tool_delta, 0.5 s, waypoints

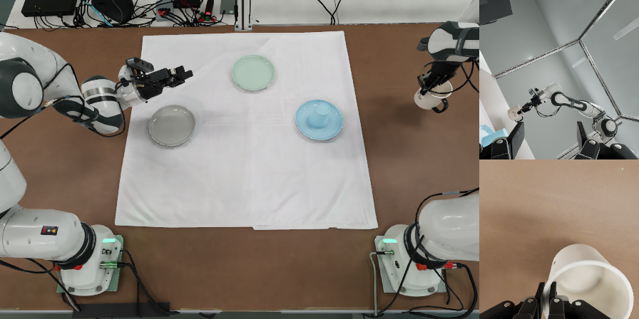R 657 881 622, 3 99 -10, 97 -1 23, 11. L -190 760 624, 93 -32 16, -22 -86 -46, 65. Camera 1018, -2 93 38, 100 2 0

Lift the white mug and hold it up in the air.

R535346458506501552489 L484496515521455540501
